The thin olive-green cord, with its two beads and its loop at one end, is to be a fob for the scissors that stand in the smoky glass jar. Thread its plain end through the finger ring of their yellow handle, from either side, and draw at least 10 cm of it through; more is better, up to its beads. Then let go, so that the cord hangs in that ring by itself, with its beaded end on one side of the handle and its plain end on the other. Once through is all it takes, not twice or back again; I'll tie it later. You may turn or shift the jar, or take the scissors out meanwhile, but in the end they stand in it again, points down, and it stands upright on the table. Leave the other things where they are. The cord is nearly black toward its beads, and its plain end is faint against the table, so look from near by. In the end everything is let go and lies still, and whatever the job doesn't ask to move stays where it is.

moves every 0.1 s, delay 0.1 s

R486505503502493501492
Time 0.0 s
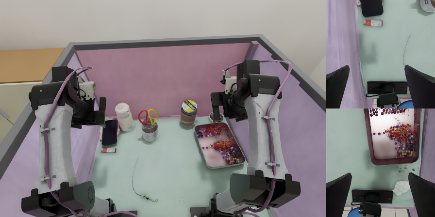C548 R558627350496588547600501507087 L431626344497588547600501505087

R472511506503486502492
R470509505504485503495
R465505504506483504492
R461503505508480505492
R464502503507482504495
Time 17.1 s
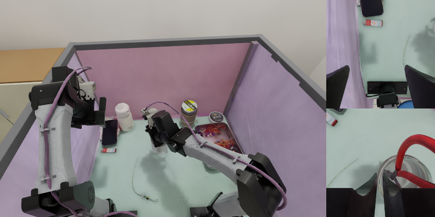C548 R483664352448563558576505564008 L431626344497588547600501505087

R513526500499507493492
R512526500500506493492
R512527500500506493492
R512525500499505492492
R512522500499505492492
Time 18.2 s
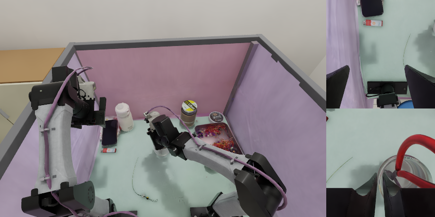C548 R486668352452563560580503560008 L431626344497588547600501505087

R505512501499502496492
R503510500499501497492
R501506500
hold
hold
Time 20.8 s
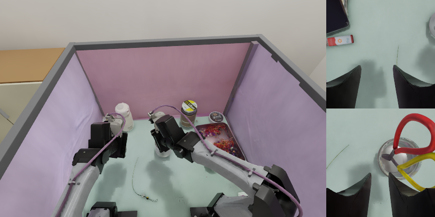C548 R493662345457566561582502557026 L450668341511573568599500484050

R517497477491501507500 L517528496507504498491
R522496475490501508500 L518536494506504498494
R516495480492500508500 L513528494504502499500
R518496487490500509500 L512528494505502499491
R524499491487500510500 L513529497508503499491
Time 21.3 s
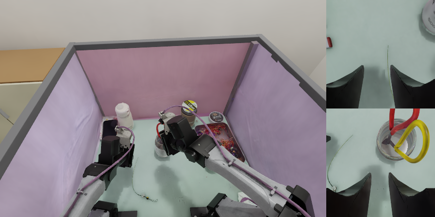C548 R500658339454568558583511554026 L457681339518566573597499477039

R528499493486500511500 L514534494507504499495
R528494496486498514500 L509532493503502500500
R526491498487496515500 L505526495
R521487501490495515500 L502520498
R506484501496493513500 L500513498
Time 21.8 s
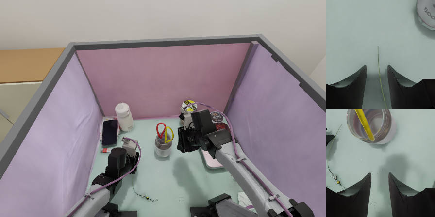C548 R517661340453574548587529541026 L462693338523560577596500472032

R503484500497493511494 L499510498
R505485500497494510494 L499507499
R508486503497495510500 L500507500
R506486503498495509500 L500507499
R503486502499495508500 L500506499
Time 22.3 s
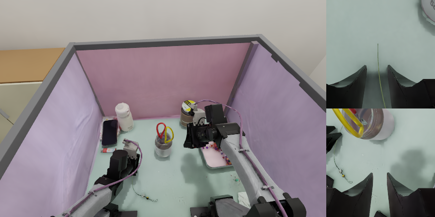C548 R522660341446574541584539538021 L462696338522560577596500472032

R502486502500496508500 L500505499
R503486502500497508500 L500504500
R503487502499497507500 L500504500
R503487502499497507500 L500505499
R501487502501497506500 L499505497
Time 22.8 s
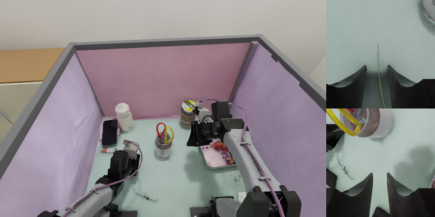C548 R526659342443573538582544537021 L462698339522560577596500472032

R498488501502497506500 L499505497
R496488500502497505500 L499505496
R496488500502498505500 L499505496
R497488500501498505500 L499505496
R497488500501498505500 L499505496
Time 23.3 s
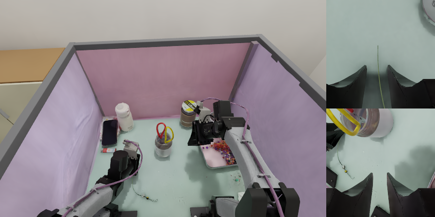C548 R526658342442573537581545538021 L462698339522559578596500473032

R497491501501499504500 L499505496
R497495500501499503500 L499505496
R499498499 L499505496
L499505496
L499505496
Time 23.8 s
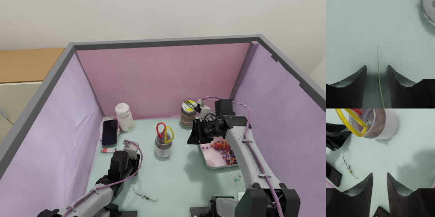C548 R525656343438570537578548539021 L462698339522559578596500473032

L499505496
L499505496
L499505498498500500479
L500506499498500500479
L500505499498500500477
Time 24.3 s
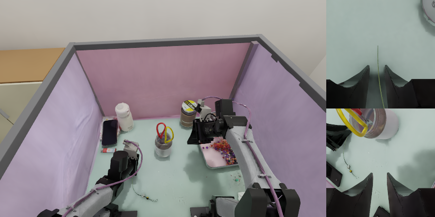C548 R525656342438569537578549539021 L463698339522558578596500473017

L499504498498500501488
L498504498
L499504498
L498504498
L498504498
L501497498
L504490499
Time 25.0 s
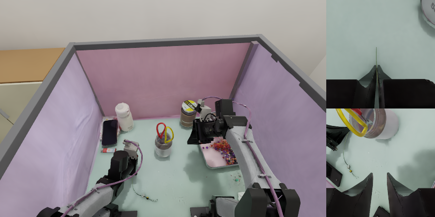C548 R525656342438569537578549539021 L463698339522558578596500473001

L507484500
L509477504
L510471508503499498499
L511464512505499497499
L509466515507499497499
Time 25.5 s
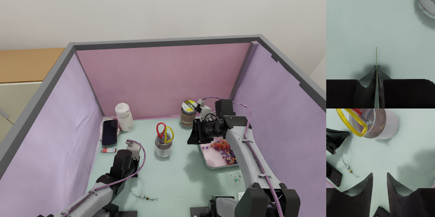C548 R525656342438569537578549539021 L464697335521566573596501472001

L507470516507499497499
L505477513506499497499
L505479512506499498499
L505479512506499498499
L505479512506499498499
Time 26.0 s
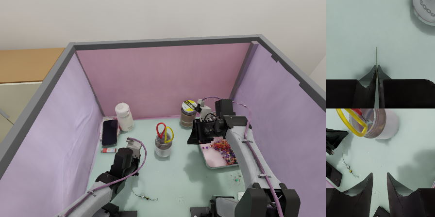C548 R525656342438569537578549539021 L465694336521564574596501472001

L504483510505499498499
L502490506503500498499
L501496503
L501497502
L501498501
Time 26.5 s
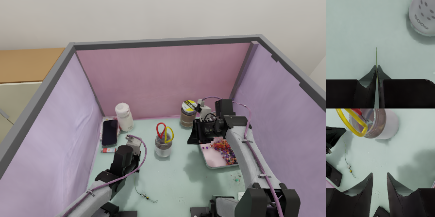C548 R525656342438569537578549539021 L466689339521561576596501473001

L501498501
hold
hold
hold
hold
hold
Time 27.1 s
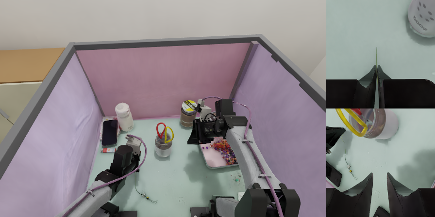C548 R525656342438569537578548539021 L467689339522560577596500473001

hold
R496501505494502504500 L509491500500504500499
R493501509489505509500 L518482500501508500499
R490502514484507513500 L525476500502511500499
R487503514481508516500 L528476499502513500499
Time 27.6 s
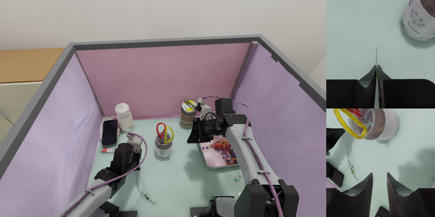C548 R525656344438570535578552536021 L469685340525559577595499470001

R484501514480508518500 L528477497501514500499
R483499514480508519500 L528478497500514501499
R483498515480508519500 L528479496500515501499
R483498515480508519500 L528480496500515501499
R484498515480508520500 L528481495500515501499
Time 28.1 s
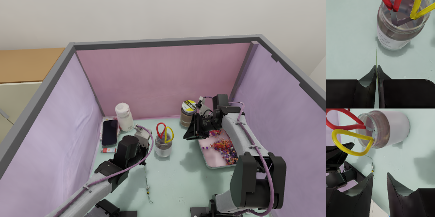C548 R521658350430566526570570514021 L480672341538555574589499454001

R484498515480508520500 L529481495500515501499
R487497512486506515500 L520490495500511502499
R488496511487506514500 L518493497499510502499
R488496511487506514500 L517495498499510503499
R489497512487505514500 L518493499499510502499
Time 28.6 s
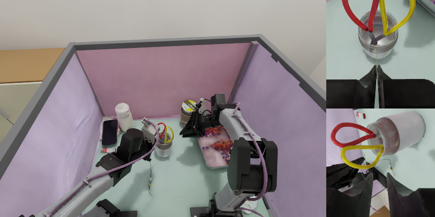C548 R518658354422559521559581494021 L489664342549553569582499443001

R491499508489504511500 L513497497499508502499
R492498508491503510500 L511500498498505502499
R492498507492503509500 L510503500498503503499
R493499507491502509500 L510503502498503503499
R493500507491502509500 L508503503498502502499
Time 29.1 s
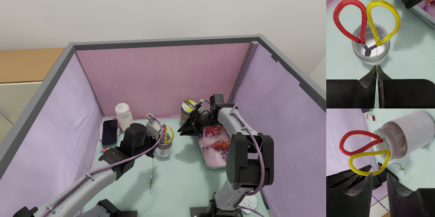C548 R515658356418554520551584483021 L494660343553553566578499438001

R493500507492502508500 L507502503
R493500506492502508500 L507502502
R493500506493502508500 L508501502
R494500505494501507500 L507503501499501502499
R495500504494501506500 L505505499498501502499
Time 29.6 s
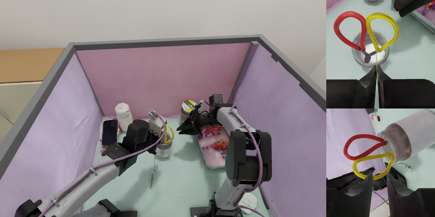C548 R514658358416551519546585476021 L496658345554553566578499437001

R495501503495500505500 L503506498498501502499
R496501503496500505500 L502506498
R496501502497500504500 L502506498
R496501502497500504500 L501507498
R497501502497500503500 L501506498
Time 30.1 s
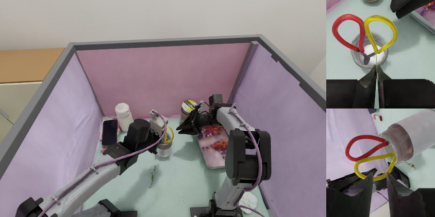C548 R514658358415550519544586474021 L496658346554553565577499437001

R497501501498499502500 L500504498
L500503499
hold
hold
hold
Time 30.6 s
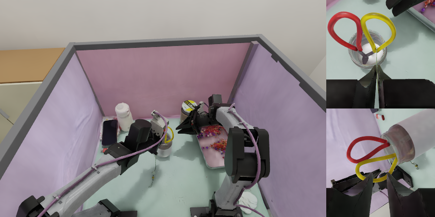C548 R513658359414548518542586472021 L497659345554555564577499436001

hold
R496502500 L505501504
R493504500 L511502508500499501499
R489507500 L514501512
R487509498 L514497515
R491510495496500500500 L508495512502497499499
